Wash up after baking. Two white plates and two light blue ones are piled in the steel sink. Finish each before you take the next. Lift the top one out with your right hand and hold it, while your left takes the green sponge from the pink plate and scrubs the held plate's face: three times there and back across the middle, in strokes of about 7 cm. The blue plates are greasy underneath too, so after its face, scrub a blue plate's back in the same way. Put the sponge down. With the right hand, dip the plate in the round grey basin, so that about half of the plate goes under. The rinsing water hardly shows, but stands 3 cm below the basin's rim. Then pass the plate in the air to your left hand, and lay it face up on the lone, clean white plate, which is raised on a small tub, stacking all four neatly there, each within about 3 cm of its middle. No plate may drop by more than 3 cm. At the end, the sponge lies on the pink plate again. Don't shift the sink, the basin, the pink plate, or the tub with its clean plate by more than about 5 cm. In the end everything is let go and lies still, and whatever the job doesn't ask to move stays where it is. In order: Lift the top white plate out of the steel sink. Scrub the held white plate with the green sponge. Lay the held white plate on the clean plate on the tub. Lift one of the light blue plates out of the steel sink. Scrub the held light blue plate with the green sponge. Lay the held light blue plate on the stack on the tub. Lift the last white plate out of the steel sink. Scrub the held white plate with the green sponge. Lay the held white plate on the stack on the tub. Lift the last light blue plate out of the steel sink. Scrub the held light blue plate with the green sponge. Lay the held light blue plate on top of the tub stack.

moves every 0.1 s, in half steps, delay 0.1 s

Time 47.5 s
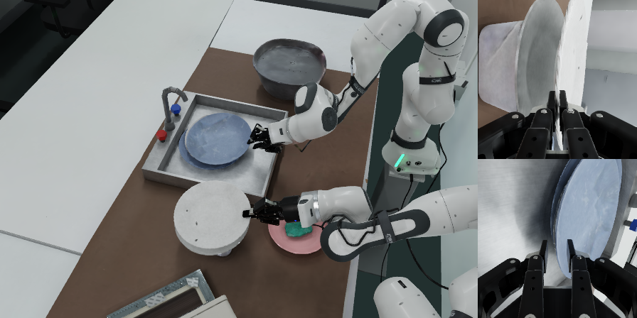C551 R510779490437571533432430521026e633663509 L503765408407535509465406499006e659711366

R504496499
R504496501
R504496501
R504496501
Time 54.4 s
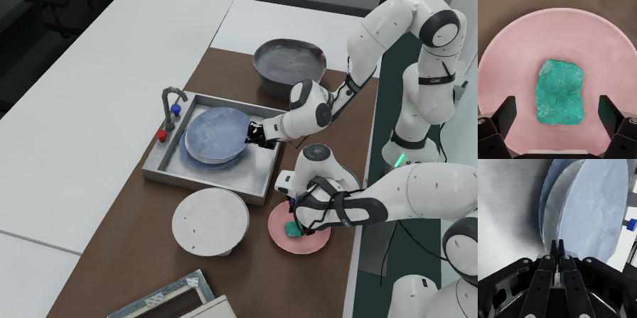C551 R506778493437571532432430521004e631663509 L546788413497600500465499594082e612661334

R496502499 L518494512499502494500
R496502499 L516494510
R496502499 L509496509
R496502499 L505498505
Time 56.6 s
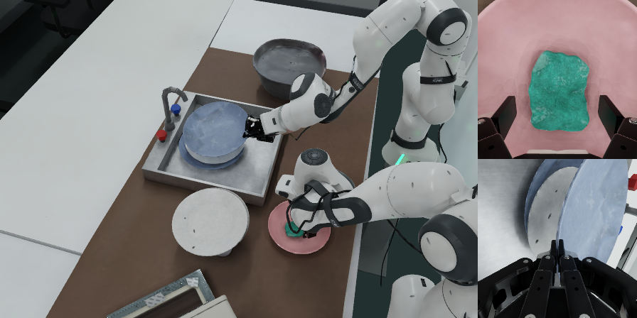C551 R505767491438572531427432512004e636662509 L549796415501600500466501594082e603661336

R558472496514472488495 L494514499
R558476494514472488495 L494508499
R556478494514470488495 L492508499501500506500
R556480494512470488495 L494508497
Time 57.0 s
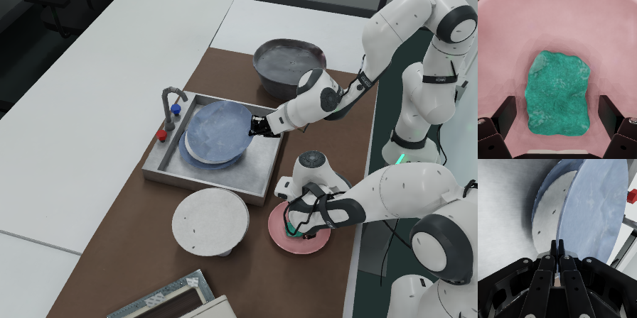C551 R510764490439574530422438496004e642660510 L549797415502600500466501594082e600661337

R553480493512470488495 L495508495
R553480493512470488495 L497506494
R553480493512470488495 L499502496
R553478493512470488495 L500500500500500500460
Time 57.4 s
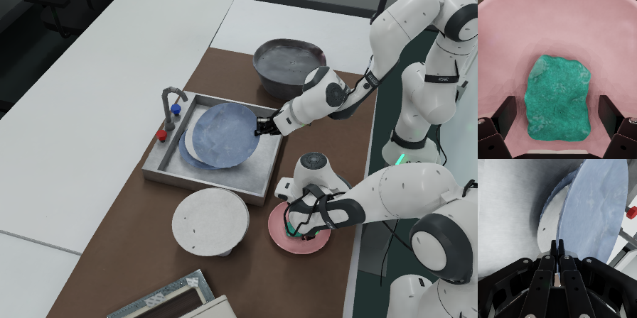C551 R515762488441576527419445480004e647659511 L548798415500600500466500594082e600661337

R555478492512470488495 L500498502500500500460
R555476490513470490495 L500498502500500500460
R557476490511470490495 L500498502500500500460
R555476490509472491495 L500468500500500500460
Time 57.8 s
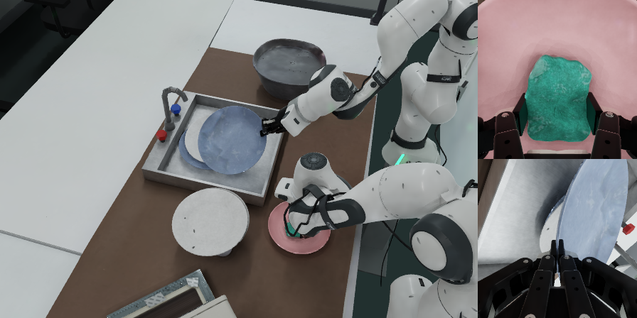C551 R520760486443579524419453464004e652658511 L548798415500600500466500594057e600661337

R553476493507476493495 L498438500500500500460
R550476493507478495495 L498410500502500500460
R550476493505478495495 L494386497504500499490
R551476491505478493495 L491372493508500501490
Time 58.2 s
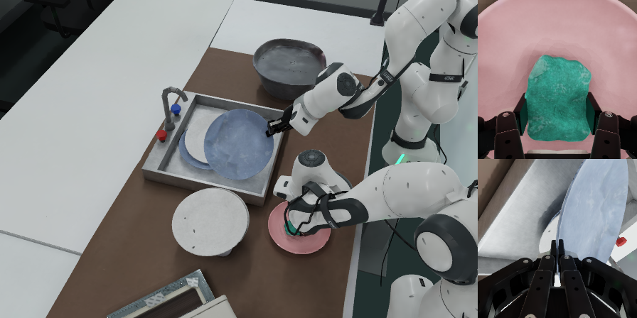C551 R524758483445581520423459452004e657658513 L547794415502600500464500593057e603661336

R553474491503478494495 L491368491512498500490
R555470488501478496495 L491370491516498498490
R557466486499478496495 L493372491518498496490
R559466486499478496495 L493376493519498493490
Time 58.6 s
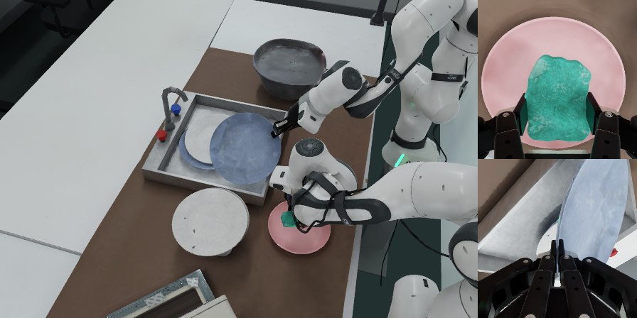C551 R529755480446583515427463442004e662658515 L543779414501600504461497592057e614661332

R560462482496480499495 L492378503521498491490
R561458477492482499495 L489382512523498491490
R561458475488482500495 L489384520525498490490
R561456475486484500495 L485392534527498490490
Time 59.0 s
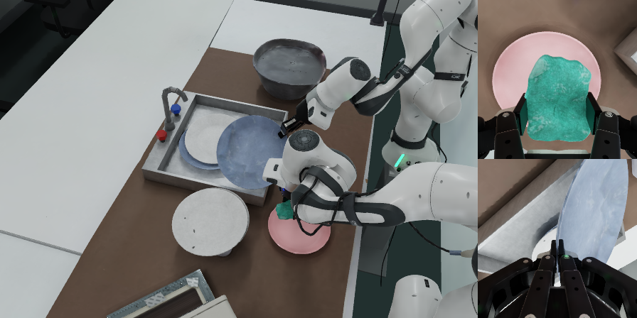C551 R534751475447584508433464436004e667658519 L538764413502599511456491589057e620662329

R561456475482484502495 L482398547527500488490
R561456473482486502495 L479404555527500488490
R561456473480486503495 L475414568527500488490
R559456472480486503495 L469426579526500486490
